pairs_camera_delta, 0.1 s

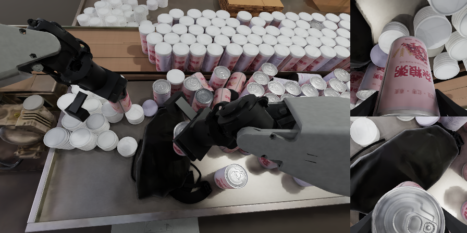R 30 51 414, -37 19 91, 64 -66 40, 64. L -179 -74 456, 9 16 98, -90 -41 15, 64. Camera 550, 6 -46 -89

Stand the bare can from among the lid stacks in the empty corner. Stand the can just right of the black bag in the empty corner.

R: position x=-33 y=-2 z=-18 rotation rx=+1.7 ry=-2.9 rz=-2.3 grip=-41 | L: position x=-19 y=+24 z=-14 rotation rx=-0.3 ry=+0.9 rz=+1.5 grip=-41
